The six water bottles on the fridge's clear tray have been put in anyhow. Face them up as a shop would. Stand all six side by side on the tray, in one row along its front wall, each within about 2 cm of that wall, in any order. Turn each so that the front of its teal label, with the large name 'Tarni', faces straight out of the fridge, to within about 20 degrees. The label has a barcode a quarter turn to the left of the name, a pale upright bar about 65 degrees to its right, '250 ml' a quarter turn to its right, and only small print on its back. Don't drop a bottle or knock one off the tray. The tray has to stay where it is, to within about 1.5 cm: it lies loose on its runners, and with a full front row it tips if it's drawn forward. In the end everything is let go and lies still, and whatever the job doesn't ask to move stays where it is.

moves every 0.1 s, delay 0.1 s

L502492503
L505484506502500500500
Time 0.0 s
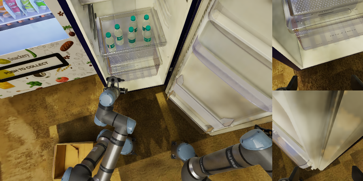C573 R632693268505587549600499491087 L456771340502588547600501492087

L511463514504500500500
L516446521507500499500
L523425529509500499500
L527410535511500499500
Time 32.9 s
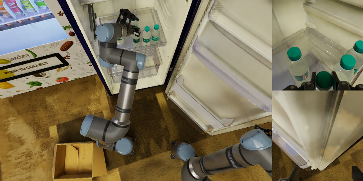C573 R632693268505587549600499491087 L490703409533570564589499454030

L493497501503434503490
L494496498504432503490
L498496495504434504490
L501494493504437504490
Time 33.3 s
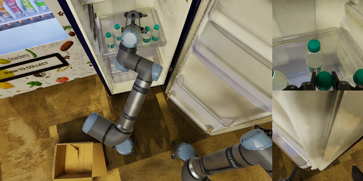C573 R632693268505587549600499491087 L488703410492570571600502508030

L504497492504448504490
L506498492504459504490
L505501493503473503490
L504504495502484502490
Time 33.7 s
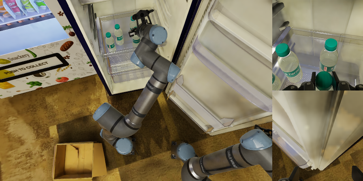C573 R632693268505587549600499491087 L489703408464568564589504546030

L502504497501492501514
L501504498501496501514
L501502499500498500514
L500501500500499500514
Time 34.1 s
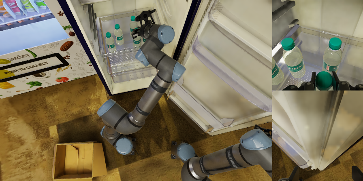C573 R632693268505587549600499491087 L490704407457567560584505555031

L500502500500500500512
hold
hold
hold
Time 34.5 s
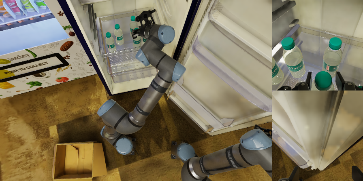C573 R632693268505587549600499491087 L490704407456567560583505555044

hold
hold
hold
hold
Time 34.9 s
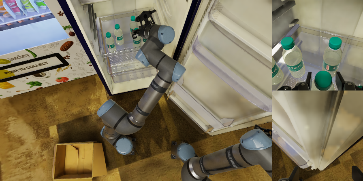C573 R632693268505587549600499491087 L490704407457567560584505555044

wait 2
L497493504
L494487508501499501500
L488481512
L483478515502499502500
L468479514
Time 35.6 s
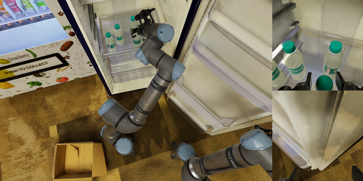C573 R632693268505587549600499491087 L488701409456566561583504555044

L455481513502500502500
L441488509
L432494505500501500500
L437501501499500499500
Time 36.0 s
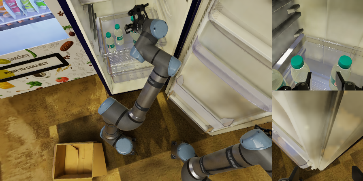C573 R632693268505587549600499491087 L477697412455565562583505555044

L446505499498500499500
L463506499
L477505499
L488503499
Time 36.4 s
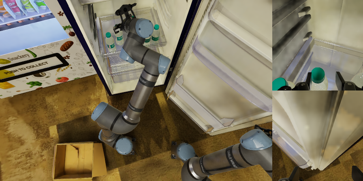C573 R632693268505587549600499491087 L465698411456566561583505555044

L494502500
L497501500
hold
hold
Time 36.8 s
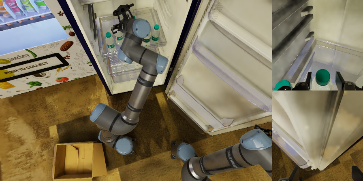C573 R632693268505587549600499491087 L463698411456566560583505555044

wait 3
L498506503
L495512507
L493518510
L491522513
L493517510499500499475
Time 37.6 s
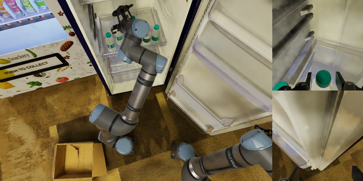C573 R632693268505587549600499491087 L462701413456566560583505555044

L495511506499500499475
L498505503500500499475
L499502501
L500499501500500500484
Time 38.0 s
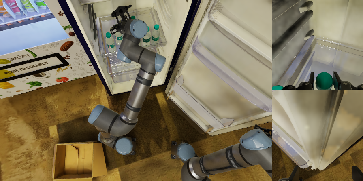C573 R632693268505587549600499491087 L461704415456567560583505555029

L500497500500500500489
L500495500500500500489
L500493501500500500489
L500494501
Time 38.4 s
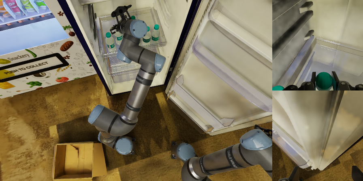C573 R632693268505587549600499491087 L461703414456567560583505555029

L501496501
L501498501
hold
hold
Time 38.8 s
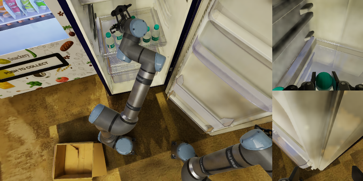C573 R632693268505587549600499491087 L461702415456567560583505555029

hold
L504500498500505500490
L507500496500510500490
L515500491499521499490
L520499485499530499490
L526499481499538498490
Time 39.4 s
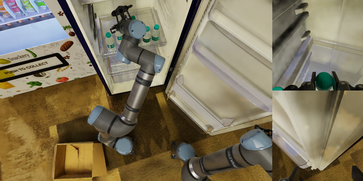C573 R632693268505587549600499491087 L463702414463568564589504546029

L531498477500544498490
L533498476500544498490
L533498476500543498490
L529500479500535498490
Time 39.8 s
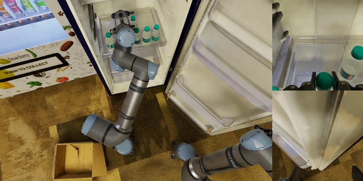C573 R632693268505587549600499491087 L471702409489569572599503512029

L525502482500528499490
L517504488501518499490
L510505492501511499490
L505504495501506500514
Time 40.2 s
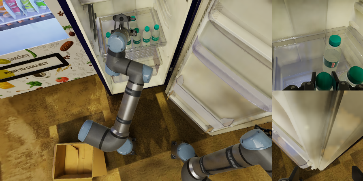C573 R632693268505587549600499491087 L476703405505569572600502492029

L502503497500503500514
L501502498500501500514
L500501499500501500514
L500501499500500500512
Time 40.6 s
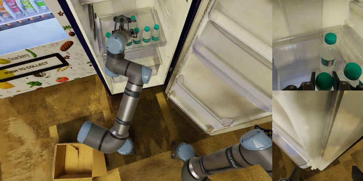C573 R632693268505587549600499491087 L477703405507569572599502488037

hold
hold
hold
hold
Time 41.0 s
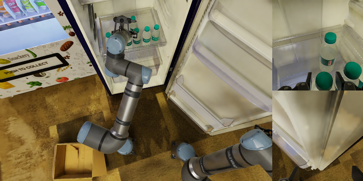C573 R632693268505587549600499491087 L477704404507569572599502488043

L500495496500497500500
L500490492500494500500
L498485488500488500500
L495479484501484501500
L488477484501476501500
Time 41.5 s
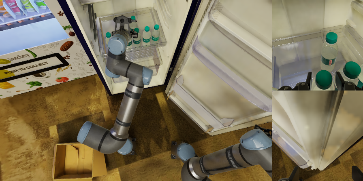C573 R632693268505587549600499491087 L477702402503569573600502495043

L481477484502471502500
L470480486503461502500
L460483488503453503500
L452489492503447504500
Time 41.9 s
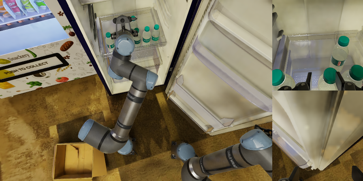C573 R632693268505587549600499491087 L471697398482568571598503521043

L447493495504444505500
L449498497504447505500
L453502499504452505500
L463504500503462504500
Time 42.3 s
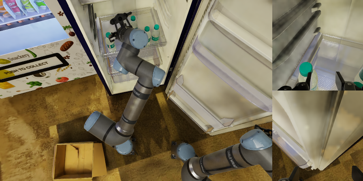C573 R632693268505587549600499491087 L459696397450566557578505563043

L471506501503470503500
L481505501502480502500
L488504501501488502500
L494503500500493501500
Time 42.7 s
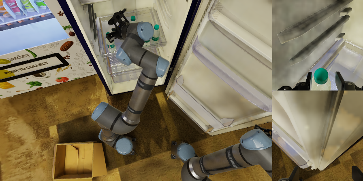C573 R632693268505587549600499491087 L452697397437563545561505579043

L497502500500497501500
hold
hold
hold
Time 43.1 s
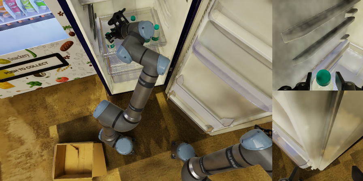C573 R632693268505587549600499491087 L452697397435563543559505581043

hold
L497507503499500499500
L493512506498500498500
L489518508498500497500
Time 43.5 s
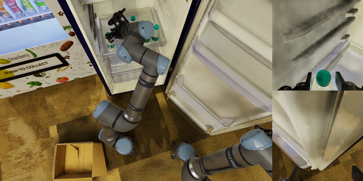C573 R632693268505587549600499491087 L451698398435563543559506581043

L486521508498500496500
L489516506499500497475
L493510503499500498475
L497504501500500499475
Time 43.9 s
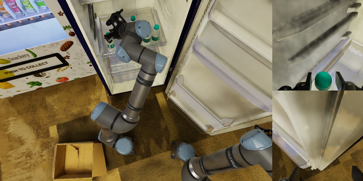C573 R632693268505587549600499491087 L448703400436565541559506581043

hold
L500497499500500499484
L500495499500500500488
L500493499500500500488
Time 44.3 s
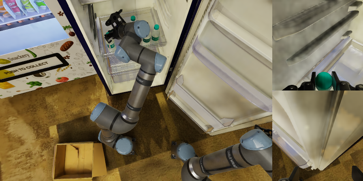C573 R632693268505587549600499491087 L448703400436565541559506581030

L500491500500500500488
L500493500
L500494500
L500496500
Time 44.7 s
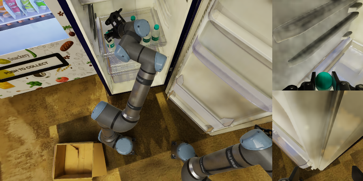C573 R632693268505587549600499491087 L448702400436565541558506581030

L500497500
L500498500
hold
hold
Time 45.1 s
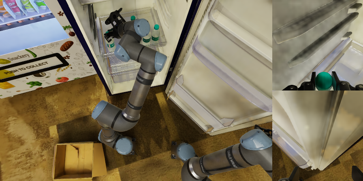C573 R632693268505587549600499491087 L448701400436565541558506581030

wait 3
L502500501500505499490
L504500501500510499490
L508501503500524498490
L513501504499536498490
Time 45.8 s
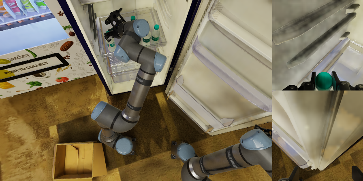C573 R632693268505587549600499491087 L449701400439566544563506578030

L517501505499547498490
L520501506499555498490
L523500505500559497490
L525500504500562497490
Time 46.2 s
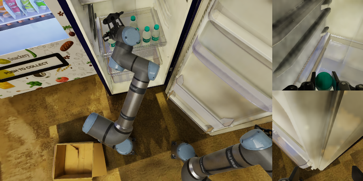C573 R632693268505587549600499491087 L453702402463569562588504548030

L527498502501560497490
L527498499501558498490
L524499497502548498490
L521501495502539498490
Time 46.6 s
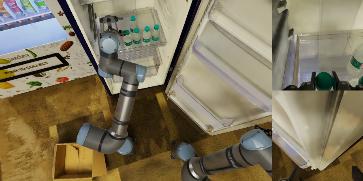C573 R632693268505587549600499491087 L459702403499570572600502500030

L515503495501526499490
L510505496501516499490
L505505497500509500514
L503505498500504500514
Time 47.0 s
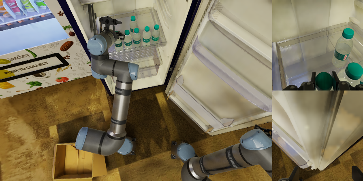C573 R632693268505587549600499491087 L462702402514569571598501479030

L501503498500502500513
L501502499500501500513
L501501499500501500511
L500502499
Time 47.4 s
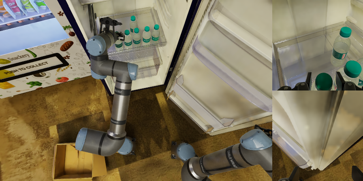C573 R632693268505587549600499491087 L463703402515569571597501478044

hold
hold
hold
hold
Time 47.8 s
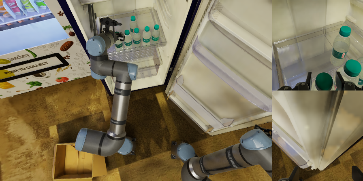C573 R632693268505587549600499491087 L463703401516569571597501477043

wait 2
L501493502501497500500
L501486504501495500500
L503481508502491500500
L505478511502488500500
L512479518503483500500
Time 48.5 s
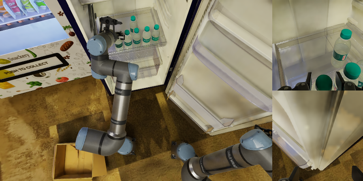C573 R632693268505587549600499491087 L463701402513568572598501481043

L518481523504479500500
L529487533505472501500
L539492540506467502500
L546498546506463502500
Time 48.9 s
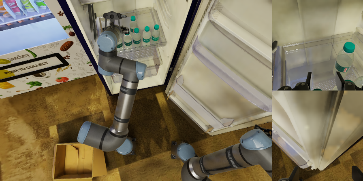C573 R632693268505587549600499491087 L467696408498566575600502501043

L551502549506461503500
L550505546505464503500
L547508543504467503500
L538509535503474503500
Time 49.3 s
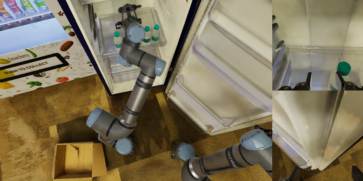C573 R632693268505587549600499491087 L479697420473563573595504532043

L530509528503479502500
L520507518502486502500
L513505511501492501500
L507503506501496501500
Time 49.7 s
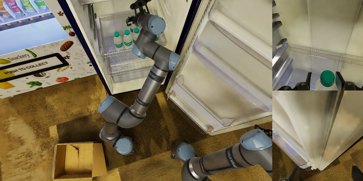C573 R632693268505587549600499491087 L485699426460561569588504547043

L504502503
L503501502
L502501501
L502501501
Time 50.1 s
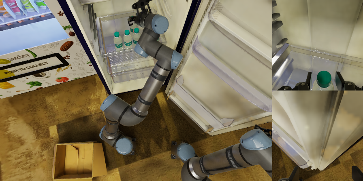C573 R632693268505587549600499491087 L486699427459560568587504549043

hold
hold
hold
hold
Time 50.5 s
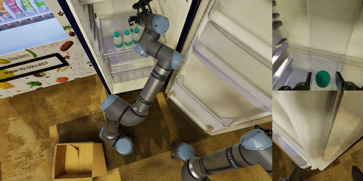C573 R632693268505587549600499491087 L486700427459560568587505549043

hold
L497506504
L495512507
L492518511
L489521512
L491515509500499499475
L494509505500499499475
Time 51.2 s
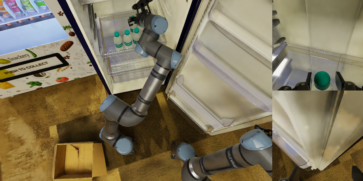C573 R632693268505587549600499491087 L485704429459560568587505549043

L496503502500500499475
L498500500
L499497500500500500484
L499496499500500500489
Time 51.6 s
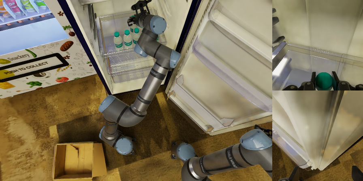C573 R632693268505587549600499491087 L484705430459560568587504549030

L499493499500500500489
L499492500500500500489
L499493500
L499494500
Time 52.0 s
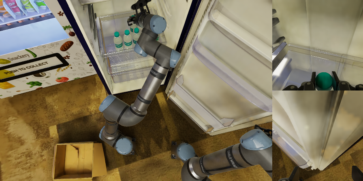C573 R632693268505587549600499491087 L484704430459561568587504549030

L499496500
L499497500
L499498499
hold
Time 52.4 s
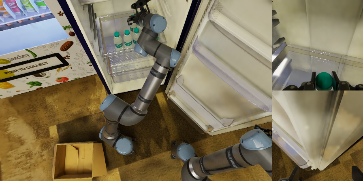C573 R632693268505587549600499491087 L484703430459561568587505549030

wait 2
L498499498500504500490
L496499496500508499490
L492499493500518499490
L489499489500527498490
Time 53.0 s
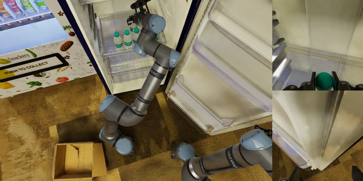C573 R632693268505587549600499491087 L484703430462561570589504545030

L486499486500535498490
L484499484500540498490
L483498482500543498490
L483497481500545498490
